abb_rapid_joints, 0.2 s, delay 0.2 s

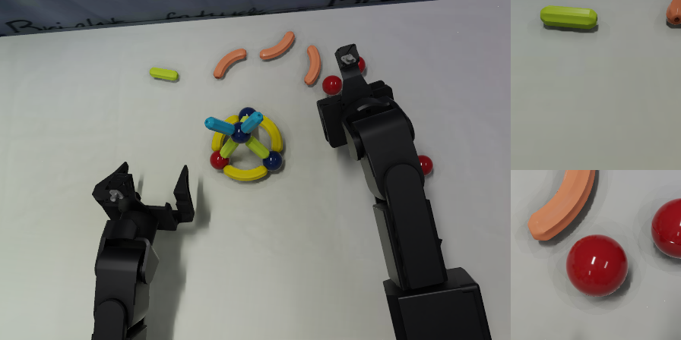R joints -30 0 17 -76 -10 5 65, 571 -58 69, 59 25 -77, 38 -92 0, 55. L joints -5 -5 2 106 5 0 -33, 434 240 65, 93 2 -38, 2 -100 -1, 99. Camera 288 -26 752, 23 14 -96, 10 -99 -12
T_ROB_R: MoveAbsJ [-29.6,-0.1,16.9,-76.5,-9.8,4.8,65.2], vmax, fine, tool0;
T_ROB_R: g_MoveTo 55.0;
T_ROB_L: MoveAbsJ [-5.3,-5.1,1.7,105.7,4.6,0.4,-32.6], vmax, fine, tool0;
T_ROB_L: g_MoveTo 99.4;

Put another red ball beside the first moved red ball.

T_ROB_R: MoveAbsJ [-30.4,-0.4,17.0,-76.0,-9.9,4.5,65.5], vmax, fine, tool0;
T_ROB_R: g_MoveTo 56.3;
T_ROB_L: MoveAbsJ [-5.3,-5.3,1.9,105.8,4.9,0.3,-32.7], vmax, fine, tool0;
